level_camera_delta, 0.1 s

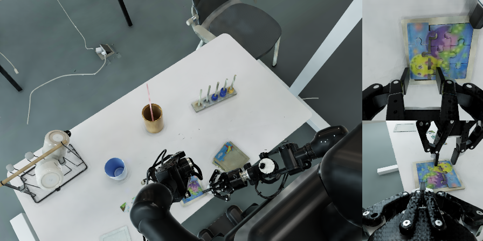R 97 1087 165, -83 50 -26, -29 0 96, 0. L -3 1087 195, 0 100 1, 39 0 -92, 45. Camera 1108, 0 92 40, 100 0 0

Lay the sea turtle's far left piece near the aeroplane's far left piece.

R499504502500500500500 L499504500500500500501
